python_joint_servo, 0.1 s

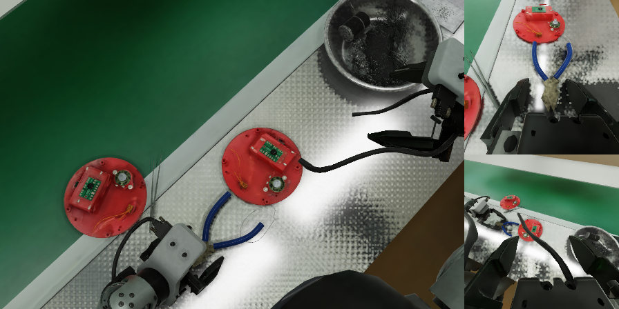R joints 10 -37 -67 -49 16 74 83, 173 -274 206, 74 34 -58, 39 -92 -5, 82. L joints -27 23 -26 -3 11 27 -63, 228 -12 13, 3 -77 -64, -100 -6 2, 60. Camera 126 24 729, 23 -22 -95, -68 -73 0
right.servo_j([0.183, -0.638, -1.177, -0.864, 0.277, 1.294, 1.449])
right.gripper.move(0.082)
left.servo_j([-0.468, 0.401, -0.461, -0.049, 0.195, 0.473, -1.103])
left.gripper.move(0.060)

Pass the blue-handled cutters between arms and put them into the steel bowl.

left.servo_j([-0.461, 0.396, -0.469, -0.001, 0.200, 0.430, -1.089])
left.gripper.move(0.059)
